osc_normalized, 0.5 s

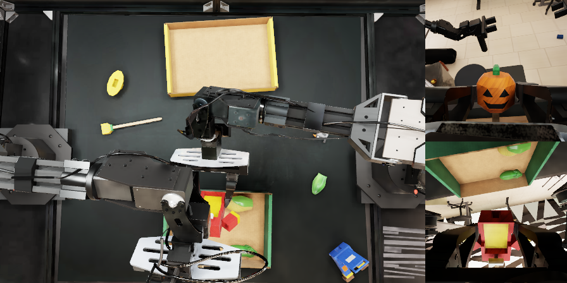R -75 2 194, -83 -6 -55, -5 -98 18, 50. L -202 30 336, -81 -5 -59, 4 99 -15, 42. Camera 1 3 847, 7 0 -100, 1 -100 0

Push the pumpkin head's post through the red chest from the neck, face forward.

[-0.054, 0.011, 0.063, 0.000, 0.000, 0.000, -0.14, 0.057, -0.011, -0.061, 0.000, 0.000, 0.000, 0.17]
